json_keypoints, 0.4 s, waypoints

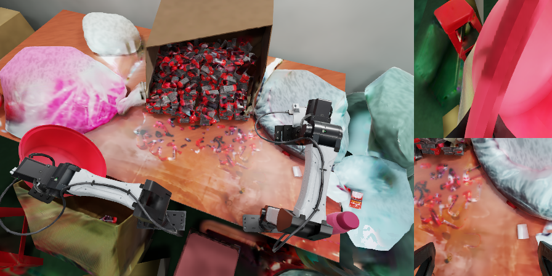R 272 -270 322, 49 0 -87, 2 -100 1, 98. L 51 581 293, 4 73 -68, 95 -24 -20, 10. Camera -121 21 981, 49 2 -87, 4 -100 0
{"right": {"points": [213.3, -269.9, 426.6, 270.8, -210.6, 321.3, 273.0, -328.8, 322.4]}, "left": {"points": [45.9, 493.4, 375.0, 65.2, 577.1, 289.9, 36.4, 584.5, 296.0]}}

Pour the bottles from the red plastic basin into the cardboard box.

{"right": {"points": [213.3, -269.9, 426.7, 270.8, -210.6, 321.4, 273.1, -328.8, 322.5]}, "left": {"points": [73.3, 484.5, 357.7, 103.1, 548.0, 259.8, 83.8, 553.3, 259.4]}}
